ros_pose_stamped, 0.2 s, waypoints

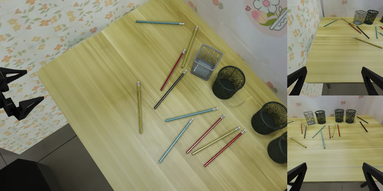R 559 -214 165, 94 3 -35, 2 -100 -3, 99. L 550 234 152, 92 2 -39, 2 -100 0, 99. Base. Camera 638 -206 908, 20 28 -94, 82 -58 0
right_pose: {position: {x: 0.5590, y: -0.2136, z: 0.1650}, orientation: {x: -0.821, y: 0.001, z: -0.570, w: 0.017}}
right_gripper: {position: 0.0991}
left_pose: {position: {x: 0.5496, y: 0.2335, z: 0.1518}, orientation: {x: -0.833, y: -0.006, z: -0.553, w: 0.006}}
left_gripper: {position: 0.0993}
base: {forward: 0.0000, left: 0.0000, turn_left: 0.000}

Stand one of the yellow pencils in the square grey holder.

right_pose: {position: {x: 0.5590, y: -0.2136, z: 0.1651}, orientation: {x: -0.821, y: 0.001, z: -0.571, w: 0.017}}
left_pose: {position: {x: 0.5497, y: 0.2335, z: 0.1519}, orientation: {x: -0.833, y: -0.006, z: -0.554, w: 0.006}}
base: {forward: 0.0076, left: -0.0063, turn_left: 0.011}
